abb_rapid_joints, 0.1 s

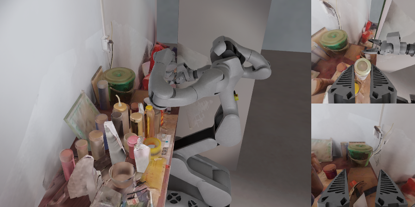R joints -144 1 9 -165 8 -23 -7, 350 -317 179, 92 -17 -36, -16 -98 7, 119. L joints -19 49 71 -141 -132 57 36, 322 -108 286, 17 -61 -77, -96 -29 2, 63. Camera 124 1501 1234, 12 -82 -56, -99 -15 0
T_ROB_R: MoveAbsJ [-144.3,0.6,8.9,-165.3,7.6,-22.8,-7.4], vmax, fine, tool0;
T_ROB_R: g_MoveTo 118.7;
T_ROB_L: MoveAbsJ [-18.9,49.4,71.4,-140.6,-131.7,57.3,36.0], vmax, fine, tool0;
T_ROB_L: g_MoveTo 63.1;

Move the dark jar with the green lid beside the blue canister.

T_ROB_R: g_MoveTo 118.6;
T_ROB_L: MoveAbsJ [-25.2,40.5,73.2,-131.1,-135.9,57.2,38.8], vmax, fine, tool0;
T_ROB_L: g_MoveTo 58.3;
